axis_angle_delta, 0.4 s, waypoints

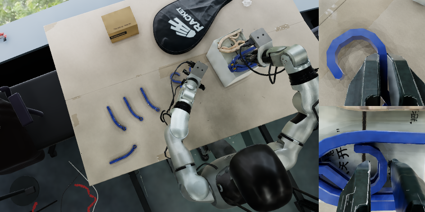R 356 -240 179, 43 6 -90, 14 -99 0, 15. L 406 -82 27, 48 -57 -67, -78 -63 -2, 6. Camera 172 190 942, 17 -7 -98, -36 -93 0

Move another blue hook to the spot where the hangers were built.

right position: -0.1 -0.3 1.9; rotation: -0.73 0.49 -0.47 0.9; gripper: 1.4
left position: -4.1 3.2 1.7; rotation: -0.48 -0.08 -0.87 3.4; gripper: 0.0
